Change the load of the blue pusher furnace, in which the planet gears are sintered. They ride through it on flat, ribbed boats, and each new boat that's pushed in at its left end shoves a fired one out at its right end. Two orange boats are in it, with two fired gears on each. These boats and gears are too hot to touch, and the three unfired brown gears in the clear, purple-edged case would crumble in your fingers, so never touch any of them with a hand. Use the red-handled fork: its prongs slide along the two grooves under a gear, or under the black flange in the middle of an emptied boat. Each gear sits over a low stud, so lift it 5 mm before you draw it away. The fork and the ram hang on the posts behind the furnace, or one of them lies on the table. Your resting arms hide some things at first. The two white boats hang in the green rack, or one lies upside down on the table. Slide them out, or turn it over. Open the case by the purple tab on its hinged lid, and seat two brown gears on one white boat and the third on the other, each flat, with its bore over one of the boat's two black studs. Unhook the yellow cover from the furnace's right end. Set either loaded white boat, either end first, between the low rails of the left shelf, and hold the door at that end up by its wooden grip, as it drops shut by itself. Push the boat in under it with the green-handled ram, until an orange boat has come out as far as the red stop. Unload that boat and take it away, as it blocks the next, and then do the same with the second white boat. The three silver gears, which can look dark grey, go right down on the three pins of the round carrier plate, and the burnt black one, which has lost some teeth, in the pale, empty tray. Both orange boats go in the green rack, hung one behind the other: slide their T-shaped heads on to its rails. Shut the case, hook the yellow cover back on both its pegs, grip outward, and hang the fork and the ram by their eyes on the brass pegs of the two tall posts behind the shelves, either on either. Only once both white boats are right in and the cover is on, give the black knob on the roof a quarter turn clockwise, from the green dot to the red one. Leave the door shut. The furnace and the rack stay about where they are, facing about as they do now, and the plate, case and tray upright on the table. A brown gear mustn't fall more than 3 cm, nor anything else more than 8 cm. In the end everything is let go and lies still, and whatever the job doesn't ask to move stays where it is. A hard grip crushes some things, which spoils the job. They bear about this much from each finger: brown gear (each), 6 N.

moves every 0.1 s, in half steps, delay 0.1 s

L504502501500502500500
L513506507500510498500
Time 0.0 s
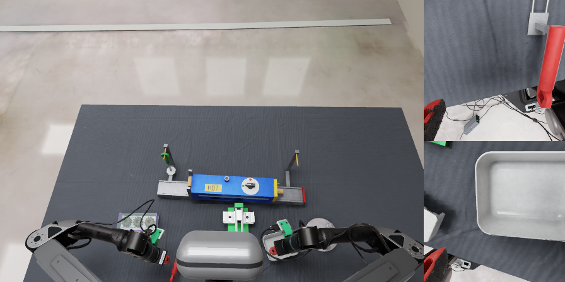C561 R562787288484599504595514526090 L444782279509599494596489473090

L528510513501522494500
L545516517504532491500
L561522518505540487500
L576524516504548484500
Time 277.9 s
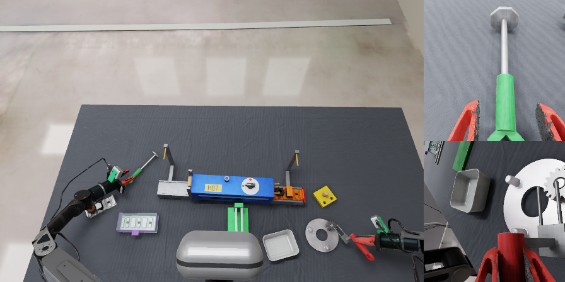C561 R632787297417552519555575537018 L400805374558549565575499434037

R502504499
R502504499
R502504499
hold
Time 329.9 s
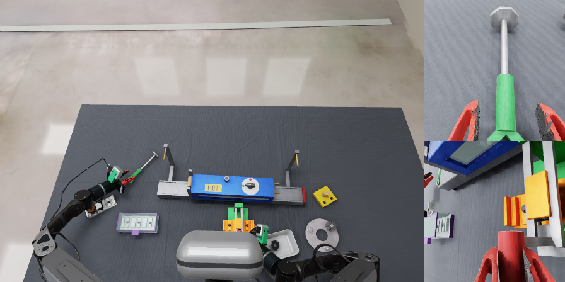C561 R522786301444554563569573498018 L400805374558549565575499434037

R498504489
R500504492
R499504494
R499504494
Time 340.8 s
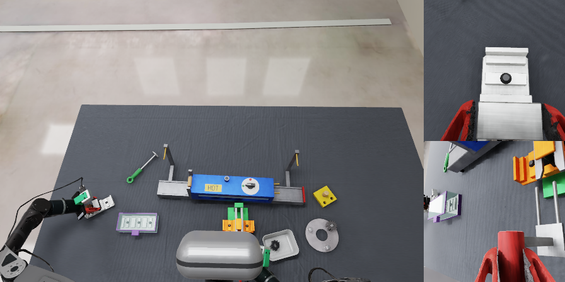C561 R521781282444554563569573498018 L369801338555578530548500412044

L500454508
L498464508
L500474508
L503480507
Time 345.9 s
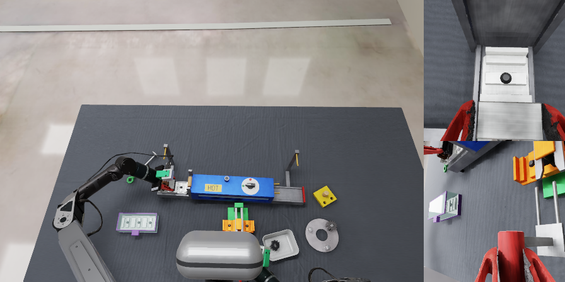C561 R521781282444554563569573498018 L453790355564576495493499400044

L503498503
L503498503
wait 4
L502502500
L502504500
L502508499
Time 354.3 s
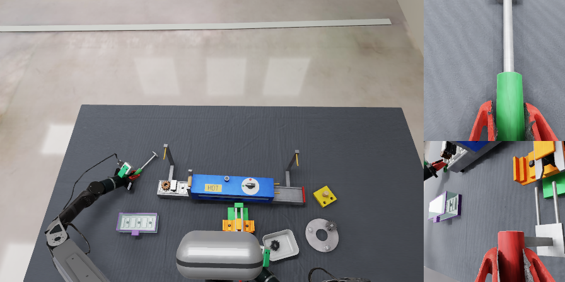C561 R521781282444554563569573498018 L405814378551564558575500434018

L500504498500502502483
L499504498500502500483
L500492498
L499480498
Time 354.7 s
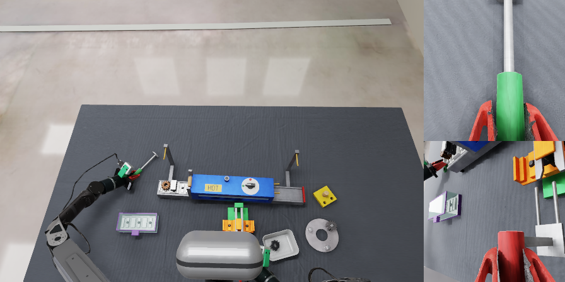C561 R521781282444554563569573498018 L405814378551564557575500433018

L496474501
L495464505
L496456507
L496460509
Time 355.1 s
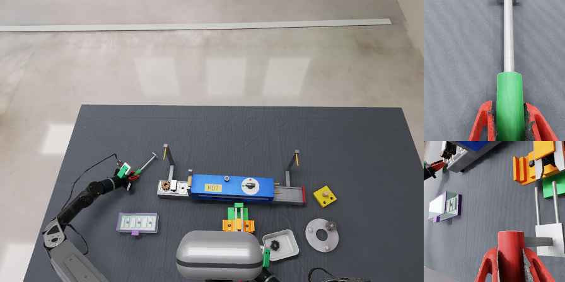C561 R521781282444554563569573498018 L405813377551566556575499433018

L493460511
L494458509
L498460510
L497470512
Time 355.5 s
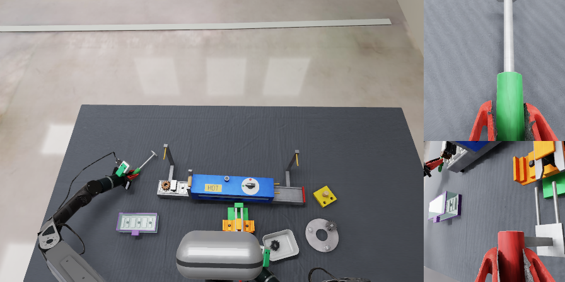C561 R521781282444554563569573498018 L405808377551565556575499433018

L498480510
L498484508
L498486508
L498486508
L498486508
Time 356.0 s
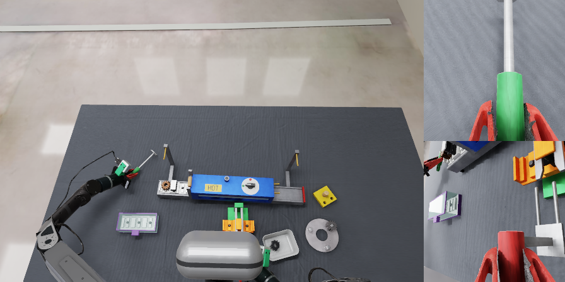C561 R521781282444554563569573498018 L404807377551565556575500433018

L499488506
L499492504
L500496502
hold
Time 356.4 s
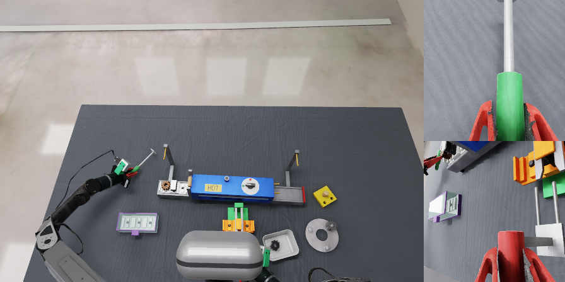C561 R521781282444554563569573498018 L404805378551565557575500433018

hold
L497498495499504504490
L486496482497520512490
L472488469498536518490
L460478462500544518490
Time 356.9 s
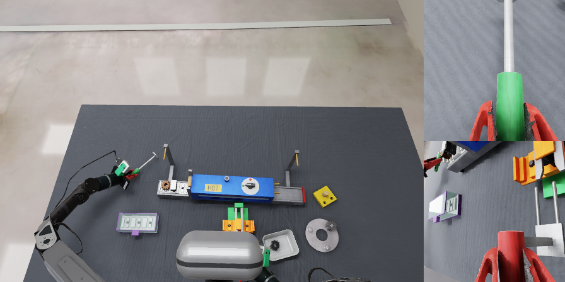C561 R521781282444554563569573498018 L404805374554568550566503425018

L456468459501546513490
L461464462500540508490
L474472478501526504490
L489484495502510500490
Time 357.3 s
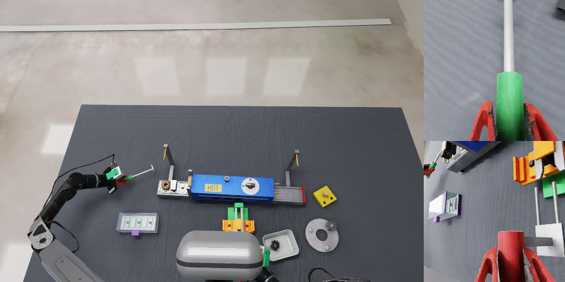C561 R521781282444554563569573498018 L397799365561573530536508407018

L498496501
hold
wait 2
L502502499500504500490
L504504491501520502490
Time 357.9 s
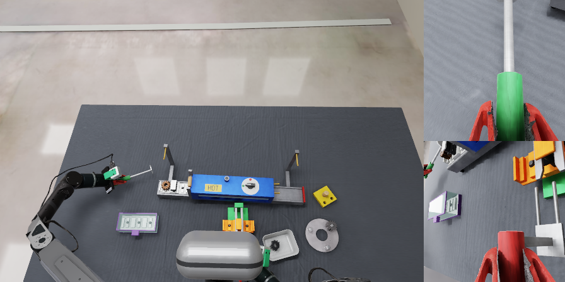C561 R521781282444554563569573498018 L396799365561573530535509407018

L510504482504536501490
L523498481505546497490
L527492482508548494490
L530488486508542492490
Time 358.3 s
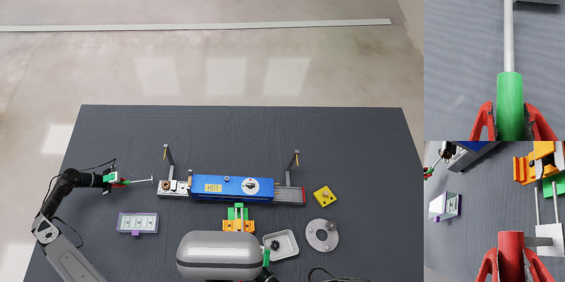C561 R521781282444554563569573498018 L397799360567573515509512401018

L522490493506528493490
L515496499503512497490
L507500504
hold
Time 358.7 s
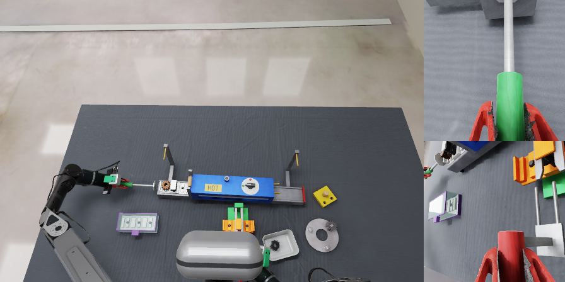C561 R521781282444554563569573498018 L400798358571570506493515401018

hold
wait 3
R491496496499498504490
R472488487494494509490
R467486484493492511490
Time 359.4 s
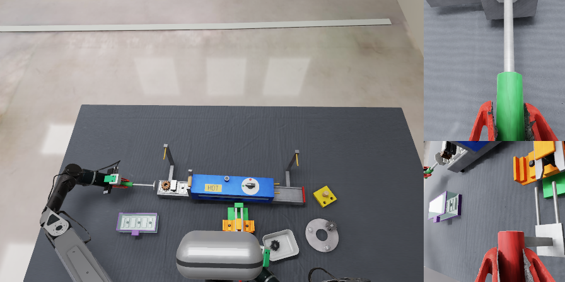C561 R520781281444554562568573498018 L400798358571570506493515401018

R478488491498496510490
R493494496
R496498499
hold
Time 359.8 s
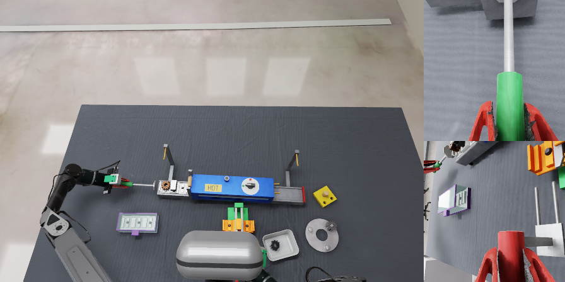C561 R516779280440552560565576499018 L400798358571570506493515401018

hold
R487510501500494500490
R460532511503482497490
R435558532508470492490
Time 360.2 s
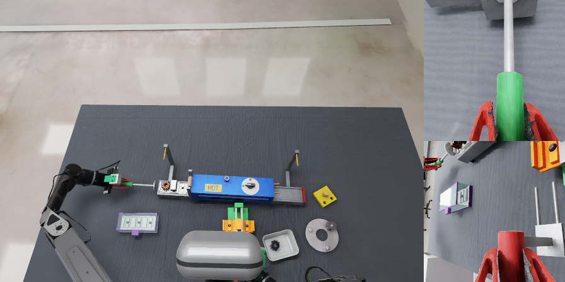C561 R513782280436553556565576502018 L401798358571570506493515401018

R424568552510464492490
R431566568508466492490
R448554572504476493490
R469530556503486497490
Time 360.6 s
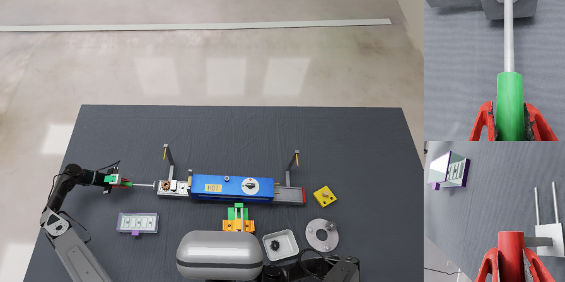C561 R501794289428555543566573518018 L401798358571570506493515401018

R486510525502494499490
R497502505
R498500500
hold
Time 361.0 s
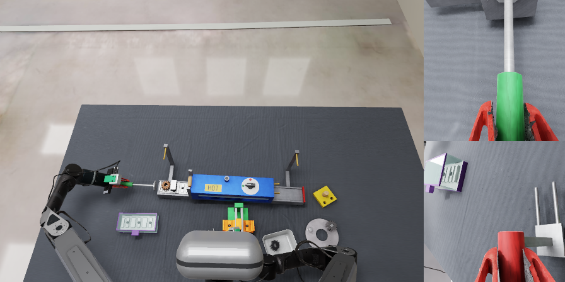C561 R498796294427555541566572522018 L401798358571570506493515401018

hold
R500510500
R502520499
R502528500
R502528500
R502518500
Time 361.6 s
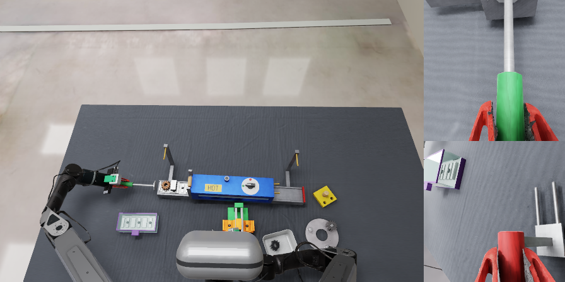C561 R498799294427554540566572522018 L401798358571570506493515401018

R502510500
R502508500
R502508500
R502506500500502500521
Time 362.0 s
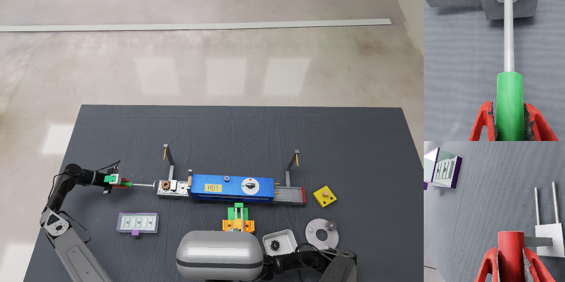C561 R498801294426554541565572522018 L401798358571570506493515401018

R504506501500502498521
R504506501500500498516
R504506501
R503506503
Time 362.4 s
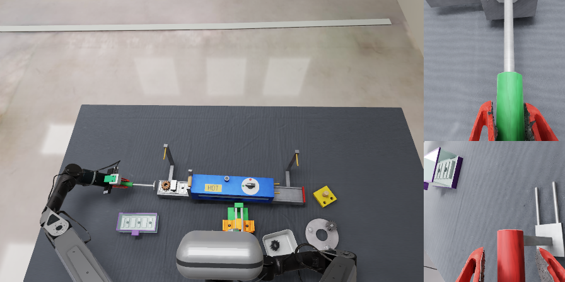C561 R498801294426554541565572523037 L401798358571570506493515401018

hold
hold
R507490497
R512480494
R509482496
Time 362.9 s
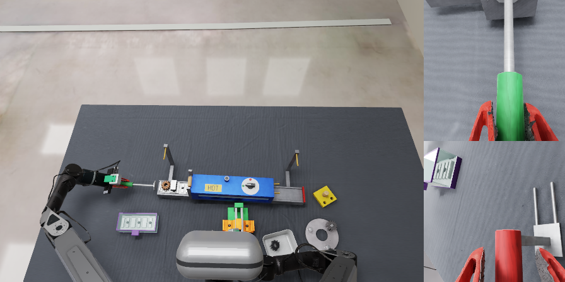C561 R498801294426554541566572522037 L401798358571570506493515401018

R511484496
R513478495
R512472494
R509472498
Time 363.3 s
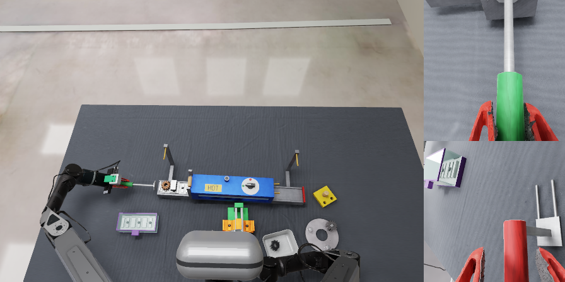C561 R500797292427554541566572522037 L401798358571570506493515401018

R506472499
R506472499
R504482499
R502492500
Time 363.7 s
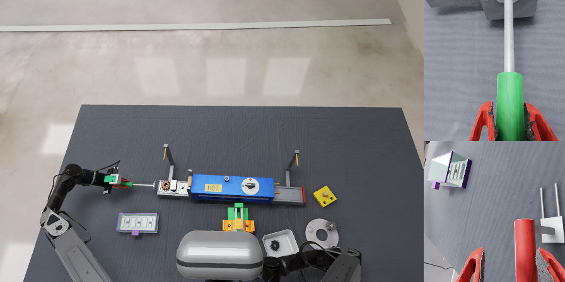C561 R501792292426554541566572523037 L401798358571570506493515401018

hold
hold
R498498508498502500500
R492496527496502499500
R482490551497500497500
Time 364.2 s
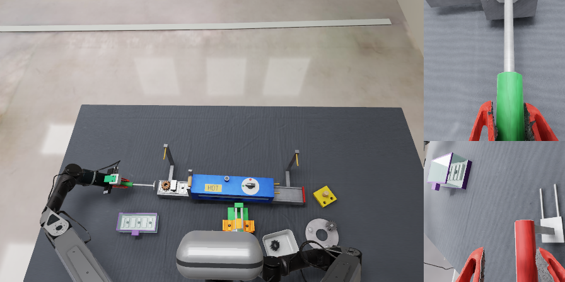C561 R502792293427556540566572521037 L401798358571570506493515401018

R472482578499498496500
R463468596499500494500
R459454607497502493500
R456434611497504493500
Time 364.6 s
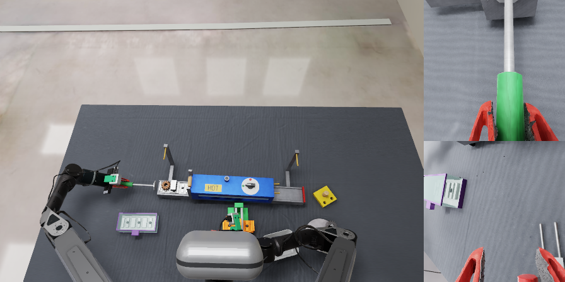C561 R497789308430560538570570517037 L401798358571570506493515401018

R460420612498506491500
R460408602499506494500
R463406588499506494500
R468414567499506494500
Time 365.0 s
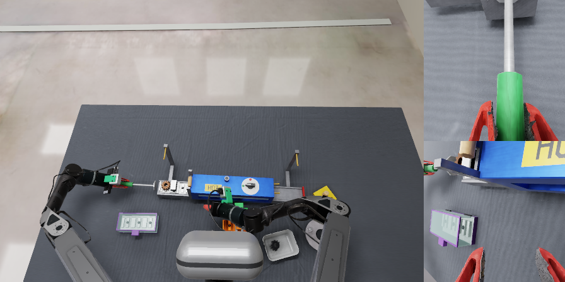C561 R491775329436566539574566510037 L401798358571570506493515401018

R473428547500506498500
R482454525
R492482508
R496496501
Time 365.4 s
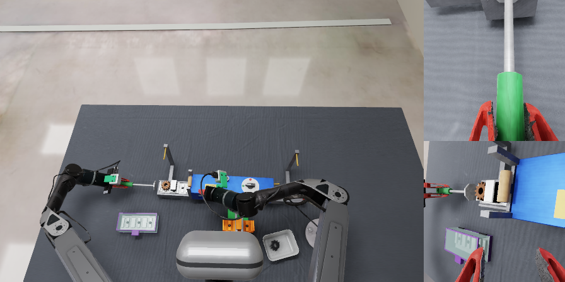C561 R487763338439567542576565508037 L401798358571570506493515401018

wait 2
R497500497
R497500497
hold
R492504508499502498500
R481518530494506490500
R466530550491510486500
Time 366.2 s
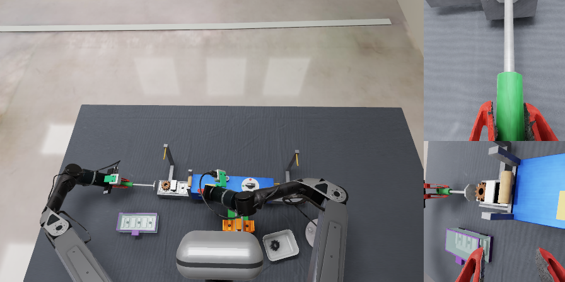C561 R486764339440568541577564506037 L401798358571570506493515401018

R456532558491512486500
R454528547491510488500
R467518529494506490500
R483506510
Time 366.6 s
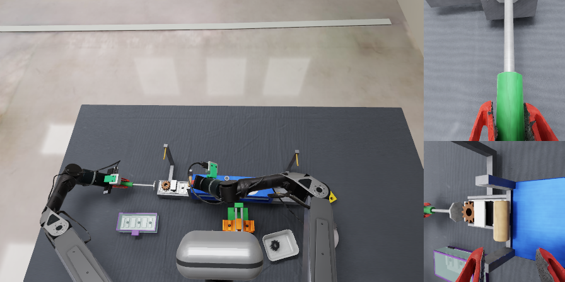C561 R478770350450577540582556494037 L401798358571570506493515401018

R496500501
hold
R503500503
R503500503
R503500503
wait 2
R495508505500500500493
R490518510500500500493
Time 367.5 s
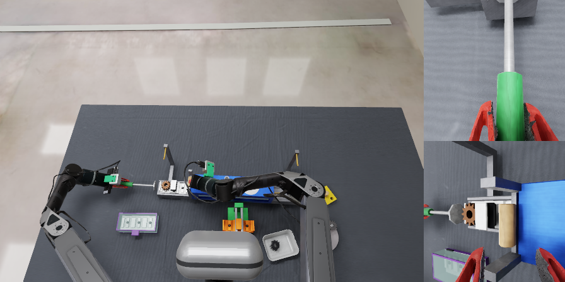C561 R478771350451577540583555495035 L401798358571570506493515401018

R488524509
R483526504
R483524504
R482522506
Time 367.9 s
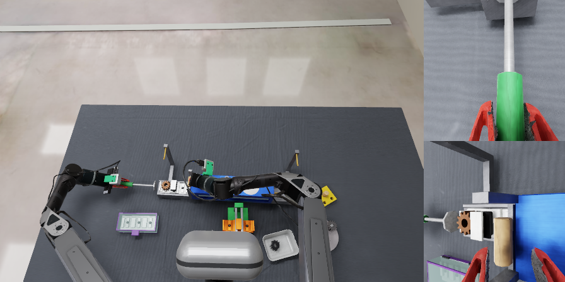C561 R476775353452578541583555494031 L401798358571570506493515401018

R482522506
R482522506
R487516501
R490508498
